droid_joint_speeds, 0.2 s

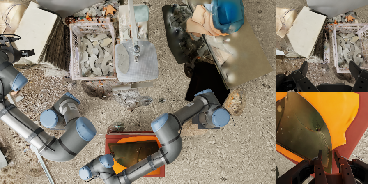R joints 29 -151 -34 -107 92 -84, -251 176 341, 15 -34 -93, -34 86 -37, 31. L joints -44 -53 -111 -85 70 39, 371 613 709, 48 1 -88, 4 -100 1, 88. Camera -10 3 1736, 14 -2 -99, -1 -100 2

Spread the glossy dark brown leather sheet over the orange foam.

[0.00, -0.04, 0.13, -0.10, 0.00, 0.00, 0.42, 0.00, 0.00, 0.00, 0.00, 0.00, 0.00, 0.00]
